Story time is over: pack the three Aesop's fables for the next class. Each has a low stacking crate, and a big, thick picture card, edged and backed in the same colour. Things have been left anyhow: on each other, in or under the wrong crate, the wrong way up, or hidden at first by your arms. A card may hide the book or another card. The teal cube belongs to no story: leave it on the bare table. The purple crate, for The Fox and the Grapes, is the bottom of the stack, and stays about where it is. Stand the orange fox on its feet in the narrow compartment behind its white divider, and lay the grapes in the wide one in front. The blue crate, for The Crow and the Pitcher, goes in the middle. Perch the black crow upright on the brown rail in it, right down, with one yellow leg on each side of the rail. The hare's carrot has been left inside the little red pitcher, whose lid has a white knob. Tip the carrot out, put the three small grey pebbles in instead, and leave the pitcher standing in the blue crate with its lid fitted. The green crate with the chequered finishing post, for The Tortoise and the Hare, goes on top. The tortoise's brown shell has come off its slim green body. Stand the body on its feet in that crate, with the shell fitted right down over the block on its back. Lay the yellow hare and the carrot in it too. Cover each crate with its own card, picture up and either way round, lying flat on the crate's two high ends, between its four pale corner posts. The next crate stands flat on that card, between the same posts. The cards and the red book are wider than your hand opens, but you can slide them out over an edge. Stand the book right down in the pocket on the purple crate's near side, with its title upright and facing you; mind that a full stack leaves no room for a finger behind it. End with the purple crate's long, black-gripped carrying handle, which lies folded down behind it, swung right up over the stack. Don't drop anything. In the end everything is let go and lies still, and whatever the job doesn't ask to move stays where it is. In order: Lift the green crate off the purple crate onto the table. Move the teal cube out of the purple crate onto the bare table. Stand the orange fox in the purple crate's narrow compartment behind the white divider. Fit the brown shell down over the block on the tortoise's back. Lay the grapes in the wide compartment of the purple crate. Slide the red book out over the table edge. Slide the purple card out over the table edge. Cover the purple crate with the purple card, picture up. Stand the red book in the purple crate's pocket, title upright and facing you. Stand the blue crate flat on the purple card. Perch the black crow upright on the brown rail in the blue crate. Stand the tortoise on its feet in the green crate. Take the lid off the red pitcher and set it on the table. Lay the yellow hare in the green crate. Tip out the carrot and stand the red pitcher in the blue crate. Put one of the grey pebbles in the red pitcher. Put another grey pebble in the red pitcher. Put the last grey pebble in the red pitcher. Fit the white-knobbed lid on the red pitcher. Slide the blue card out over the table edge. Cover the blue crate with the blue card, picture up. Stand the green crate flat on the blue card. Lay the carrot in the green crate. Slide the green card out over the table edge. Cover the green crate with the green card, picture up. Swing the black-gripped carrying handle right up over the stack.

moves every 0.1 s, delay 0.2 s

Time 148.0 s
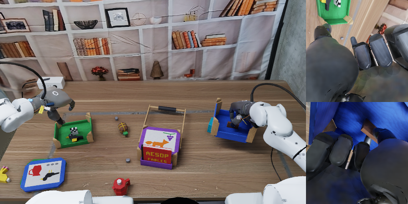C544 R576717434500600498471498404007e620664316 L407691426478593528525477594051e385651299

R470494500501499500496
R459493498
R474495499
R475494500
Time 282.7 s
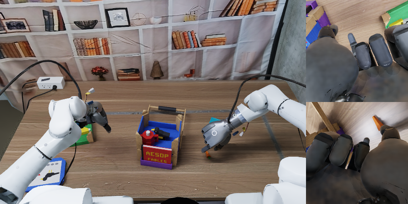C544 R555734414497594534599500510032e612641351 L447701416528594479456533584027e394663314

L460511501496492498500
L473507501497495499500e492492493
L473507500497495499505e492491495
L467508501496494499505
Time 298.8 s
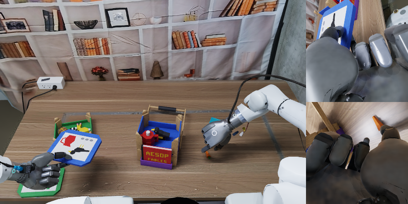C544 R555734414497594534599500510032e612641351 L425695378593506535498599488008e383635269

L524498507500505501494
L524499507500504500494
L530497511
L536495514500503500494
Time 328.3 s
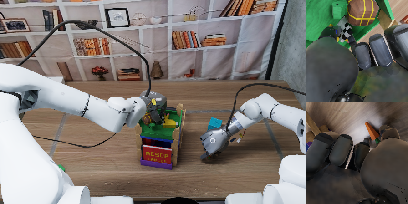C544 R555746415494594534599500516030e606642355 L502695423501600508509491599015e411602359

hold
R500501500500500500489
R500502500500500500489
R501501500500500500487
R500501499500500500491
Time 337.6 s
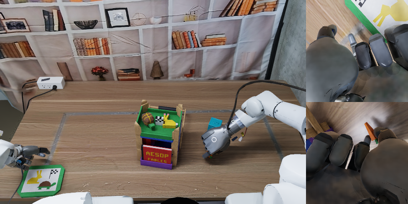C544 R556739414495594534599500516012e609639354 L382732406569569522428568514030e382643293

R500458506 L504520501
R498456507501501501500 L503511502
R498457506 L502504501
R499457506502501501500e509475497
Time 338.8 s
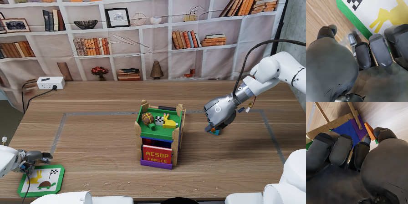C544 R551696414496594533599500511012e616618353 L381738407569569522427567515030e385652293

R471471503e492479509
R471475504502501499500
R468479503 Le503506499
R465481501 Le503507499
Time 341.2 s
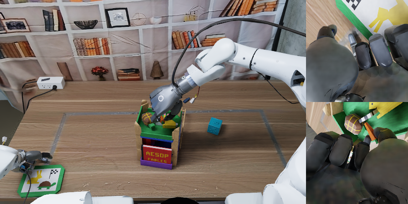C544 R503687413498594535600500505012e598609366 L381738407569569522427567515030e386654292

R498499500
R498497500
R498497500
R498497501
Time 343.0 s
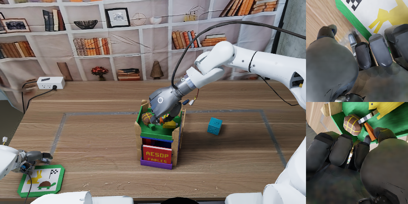C544 R503689414497594535600501505012e598610367 L382739407569569522428568514031e386654293

R500508497 L499508497
R500509497 L499506494
R500509498 L499503492
R500509497 L499502492
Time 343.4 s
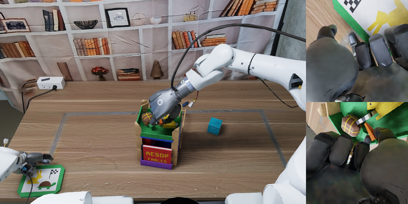C544 R502691413497594535600501505012e598611367 L382741406569569522428568514031e386655292

R500508497 L500502492
R500509498 L500502492
R501508498 L500501493
R501508498 L500502492
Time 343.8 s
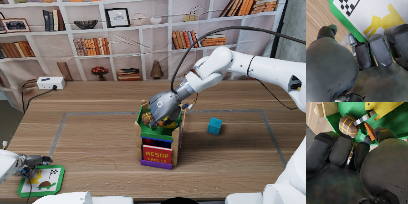C544 R502694413497594535600501505012e598613367 L382741403569569522427567514031e386654290

R501508499 L500502491
R501508499 L500503492
R501508499 L500503491
R501509499 L500503490
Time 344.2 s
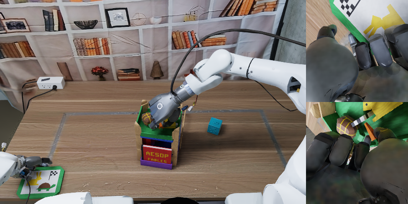C544 R502696413497594535600501505012e598614367 L382741402568569522427567514031e386654288

R501508499 L500503491
R501508498 L500504491
R500508499 L501503490
R501508499 L501503491
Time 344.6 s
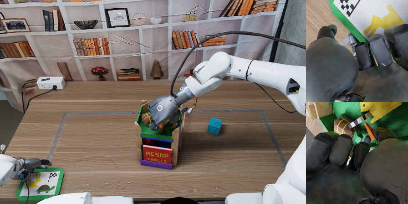C544 R502698413497594535600501505012e597615367 L382741399568569522427567514031e386653285

R501505499 L501504491
R501503499 L500504490
R501502499 L500503491
R501503499 L500503491
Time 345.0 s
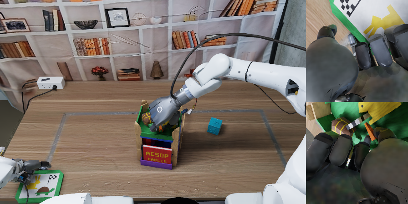C544 R502699413497594535600501505012e597615367 L382741397569569523427567514031e386653283

R501503499 L500503491
R501502499 L500503491
R500501500500501499513 L500503491
R500501500500501500513 L500503490
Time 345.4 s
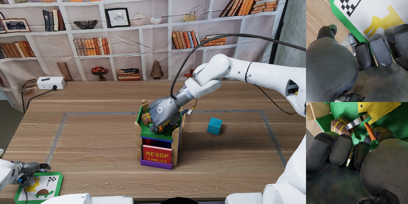C544 R502699413497594535600501505012e597615367 L382741395569569522427567514031e386653281

R500500499500500500507 L500503491
L500503494
L500503497
L500503497
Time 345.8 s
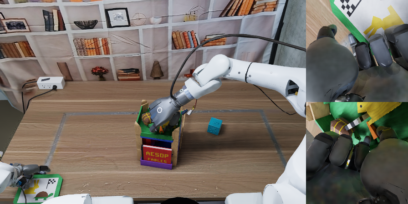C544 R502700413498594535600501504020e597616367 L383741393569569522428567514031e386652279

L500503498
L500503498
L500502498
L500502498
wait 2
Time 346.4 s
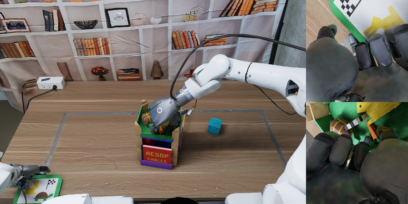C544 R502700413498594535600501504020e597615367 L383741392569569522427567514031e386652279

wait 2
R500491500 L500493502
R500483500 L500485504
R500471502499505502500 L500481492500496495500
R500464503498510504500 L501481478500493490500
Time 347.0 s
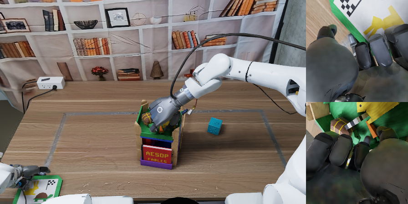C544 R503697412498594534600500504020e599614366 L383740392569569522428568512031e386652277

R501467503499510504500 L499488472500493490500
R503473509499511504500 L499489469500493490500
R504477515498513505500 L500488467500492489500
R505481516498512504500 L499490470499493491500
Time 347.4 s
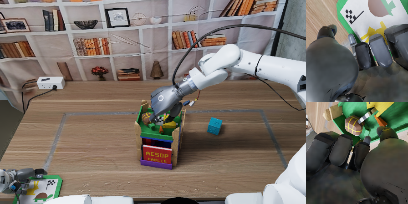C544 R503683415498595531599506486020e603610363 L384734381576557530439579506031e388651267

R508487521498512504507 L498489469499493491500
R509491528497513504507 L500487467500492489500
R511494528498512504500 L499490470500493490500
R511497530498512504506e501509500 L498492472500493491500
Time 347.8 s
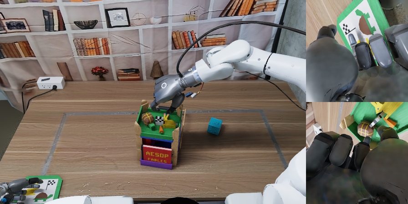C544 R505678422497596528595511471026e606610361 L385730370580547537449586500031e392651257

R511499532497513504506 L499492472500492490500
R511499532497512504500 L499494473499493490500
R510499532497512505505 L499499477499493490500
R511500534497513505505 L498503480500492490500
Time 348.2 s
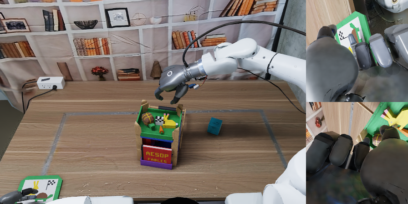C544 R510677436496597524587515453032e606612362 L386728358582534545464593495031e398651247

R511500533498512504500 L498506480500492490500
R511500533497512504506 L498513486500493490500
R511499534497513504506 L498520492500493490500
R512500533498513504500 L500523496499493490500
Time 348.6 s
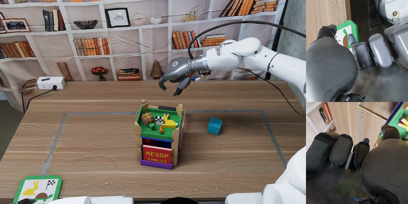C544 R513676447494598521578518440038e604613363 L386731351581524553476597492031e401653244

R511501532497513504505 L500527500500492489500
R511502533497513505505 L499531503501492488500
R510501530498512504500 L500530503500493489500
R510507530497514505500 L500516504500496494500
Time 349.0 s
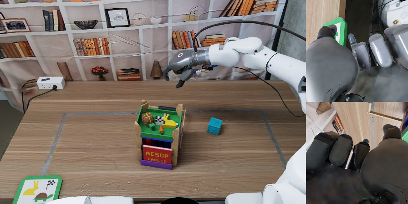C544 R518676462492598518563519425044e600616365 L386744348578511562495599489031e403658246

R509512531496517506500e492517504 L500502506
R507512519497511503500e495515502 L499497506
R504519512497511504500 L499497504
R503524516497515506500 L499497503
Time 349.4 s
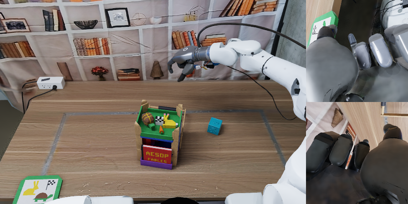C544 R522679472490598516548519414044e598620366 L386747349577508564498599489031e403661248

R502536510496516506500 L499497503
R500541504496515506500 L499498503
R497532499496510504500 L499498502
R499532498497510504500
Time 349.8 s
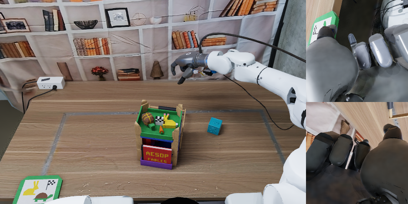C544 R523690477485598515526518405044e598626365 L386747349577508564498599490031e403661248

R498533499497512505500
R497538496496511504500
R496539496497511504500
R495536497498512505500
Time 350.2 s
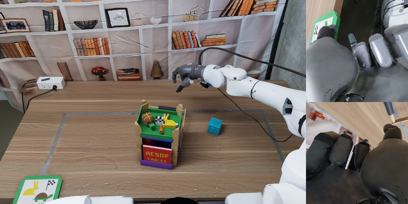C544 R524704477482598513507514401044e597635364 L386747350577508564498599490031e403661248

R496535496497511504500
R496523496497506503500
R497516499498505502500
R500515502499506502500
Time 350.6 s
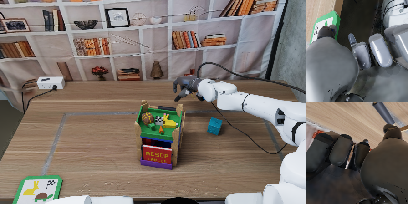C544 R522715476479597511495511401044e595640364 L386747350577508564498599490031e403661248

R499517500499506502500
R499515499499505502500
R499511499499504502500
R500509500500503501500
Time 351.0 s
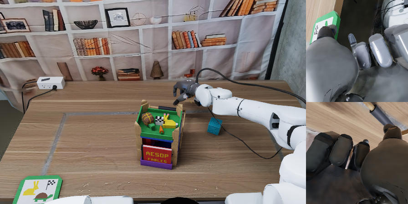C544 R523720476478597512487509401044e592644363 L386747350577508564498599490031e403661248

R500509500500503501500
R499509500
R499509500499503501500
R500507500
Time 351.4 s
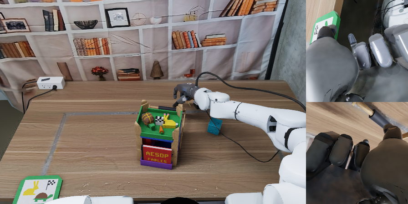C544 R523724476477596512483509402044e591646363 L386747350577508564498599490031e403661248

R500504500
R500501501
hold
hold
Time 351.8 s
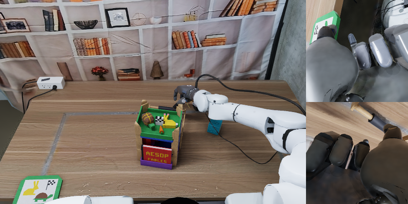C544 R523725476477596512481508402044e590647363 L386747350577508564498599490031e403661249

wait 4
L500500503
L500500506
L500500509
L501501509
L501502509
L501502506
